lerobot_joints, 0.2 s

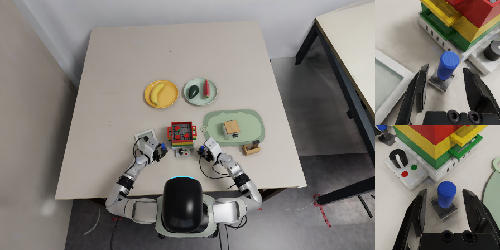R joints -18 -44 27 -10 39 32 21, 323 -73 45, 57 65 -50, 75 -66 -1, 44. L joints -14 54 -23 -10 -46 29 -15, 329 119 40, 65 -56 -51, -64 -76 1, 43. Camera -99 -18 1095, 47 1 -88, 1 -100 -1
{"right_j1.pos": -18.4, "right_j2.pos": -44.0, "right_j3.pos": 26.8, "right_j4.pos": -9.5, "right_j5.pos": 39.5, "right_j6.pos": 31.7, "right_j7.pos": 20.9, "right_grip.pos": 53, "left_j1.pos": -13.6, "left_j2.pos": 54.3, "left_j3.pos": -23.4, "left_j4.pos": -9.7, "left_j5.pos": -46.0, "left_j6.pos": 28.5, "left_j7.pos": -15.3, "left_grip.pos": 52}

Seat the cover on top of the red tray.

{"right_j1.pos": -18.7, "right_j2.pos": -44.0, "right_j3.pos": 26.6, "right_j4.pos": -9.6, "right_j5.pos": 39.6, "right_j6.pos": 31.8, "right_j7.pos": 21.0, "right_grip.pos": 53, "left_j1.pos": -13.7, "left_j2.pos": 54.0, "left_j3.pos": -23.0, "left_j4.pos": -9.8, "left_j5.pos": -46.0, "left_j6.pos": 28.1, "left_j7.pos": -14.9, "left_grip.pos": 53}
